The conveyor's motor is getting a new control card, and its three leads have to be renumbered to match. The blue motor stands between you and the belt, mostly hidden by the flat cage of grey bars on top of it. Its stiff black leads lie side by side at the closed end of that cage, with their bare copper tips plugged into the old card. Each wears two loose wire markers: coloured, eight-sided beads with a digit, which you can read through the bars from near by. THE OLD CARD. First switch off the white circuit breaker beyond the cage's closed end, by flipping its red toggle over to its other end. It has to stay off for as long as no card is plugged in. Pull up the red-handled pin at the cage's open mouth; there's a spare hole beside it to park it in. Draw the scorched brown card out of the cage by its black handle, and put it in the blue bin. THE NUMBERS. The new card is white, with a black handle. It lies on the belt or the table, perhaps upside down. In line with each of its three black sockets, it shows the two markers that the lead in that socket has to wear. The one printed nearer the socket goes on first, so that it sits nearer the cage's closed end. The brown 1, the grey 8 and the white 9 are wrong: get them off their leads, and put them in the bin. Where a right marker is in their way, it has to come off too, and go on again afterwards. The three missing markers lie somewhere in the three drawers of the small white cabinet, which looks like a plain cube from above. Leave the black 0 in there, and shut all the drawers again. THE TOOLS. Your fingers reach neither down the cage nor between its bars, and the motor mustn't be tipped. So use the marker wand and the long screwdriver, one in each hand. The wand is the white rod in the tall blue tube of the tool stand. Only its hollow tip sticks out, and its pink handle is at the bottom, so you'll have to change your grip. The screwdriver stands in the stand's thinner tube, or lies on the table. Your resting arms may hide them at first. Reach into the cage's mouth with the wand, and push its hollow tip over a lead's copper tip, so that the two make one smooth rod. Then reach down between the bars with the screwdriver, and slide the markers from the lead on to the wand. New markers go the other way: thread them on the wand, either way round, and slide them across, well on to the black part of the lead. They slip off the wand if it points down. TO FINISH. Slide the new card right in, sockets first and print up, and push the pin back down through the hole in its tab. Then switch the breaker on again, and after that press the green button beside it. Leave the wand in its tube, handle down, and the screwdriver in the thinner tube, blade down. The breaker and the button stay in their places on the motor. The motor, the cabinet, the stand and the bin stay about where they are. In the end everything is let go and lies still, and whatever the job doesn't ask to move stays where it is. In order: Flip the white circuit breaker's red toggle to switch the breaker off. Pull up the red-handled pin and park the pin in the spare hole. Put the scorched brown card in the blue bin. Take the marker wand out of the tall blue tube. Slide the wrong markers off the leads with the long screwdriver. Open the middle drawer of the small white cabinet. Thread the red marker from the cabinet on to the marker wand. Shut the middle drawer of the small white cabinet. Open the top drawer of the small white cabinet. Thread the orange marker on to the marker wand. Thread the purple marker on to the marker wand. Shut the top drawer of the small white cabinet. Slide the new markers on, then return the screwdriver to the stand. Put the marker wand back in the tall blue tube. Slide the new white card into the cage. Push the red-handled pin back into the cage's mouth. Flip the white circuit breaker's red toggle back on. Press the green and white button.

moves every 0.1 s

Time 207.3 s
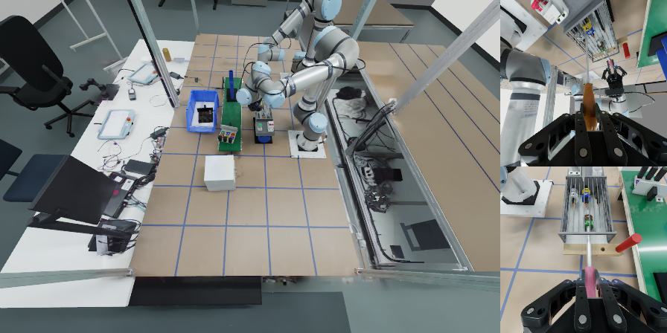C561 R532728536502590456400500496020 L537669481548542577416499554024

R510500500 L512501490
R510500500 L512500490
R510500500 L511500490
R510500499 L511500490
